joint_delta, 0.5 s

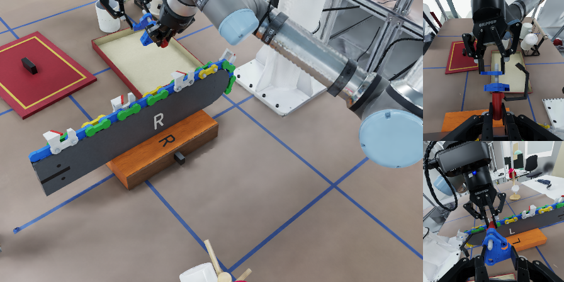R joints 50 -76 102 -14 138 28, 419 -195 292, 0 80 -60, 95 -19 -26, 53. L joints -34 -144 -95 -105 -123 13, 414 -106 280, -3 -50 -87, -100 6 0, 20. Camera 936 621 904, -47 -46 -75, -75 66 7

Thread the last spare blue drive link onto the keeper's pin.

R496503499498496498460 L500500500500500500480
